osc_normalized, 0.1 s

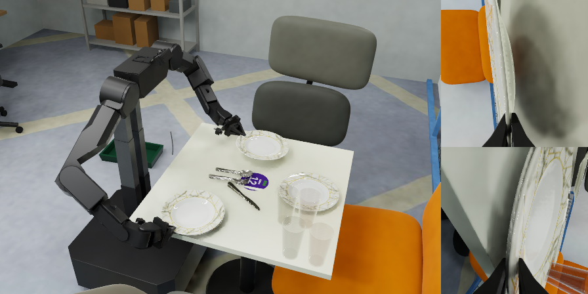R 293 -397 23, 27 84 -47, 14 45 88, 10. L 356 278 54, 90 -36 -26, -25 7 -97, 3. Camera 880 -1459 1221, -29 77 -56, 94 35 0

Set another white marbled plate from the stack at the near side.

[0.000, 0.000, 0.000, 0.000, 0.000, 0.000, 1.00, -0.004, 0.008, -0.053, 0.014, 0.035, 0.000, 1.00]
